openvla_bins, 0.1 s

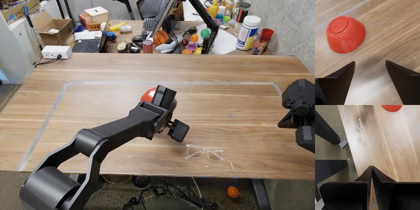R 333 52 520, -31 45 84, 32 -78 54, 0. L 25 60 719, 20 7 98, 86 46 -21, 60. Camera 641, 0 -68 -73

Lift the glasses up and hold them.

128 128 128 128 128 128 0 139 131 117 126 129 156 177
